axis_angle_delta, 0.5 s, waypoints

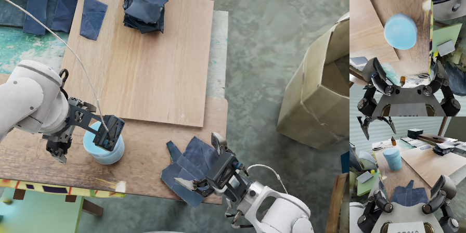R 351 6 135, 54 84 -8, 84 -54 -2, 126. L 362 265 166, 5 -5 -100, -97 24 -6, 126. Camera 154 23 930, 34 3 -94, 10 -99 0

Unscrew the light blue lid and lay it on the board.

right position: -0.6 4.1 -2.2; rotation: 0.27 -0.12 0.96 5.0
left position: 0.9 -4.2 -2.2; rotation: 0.03 -0.09 -1.00 32.2
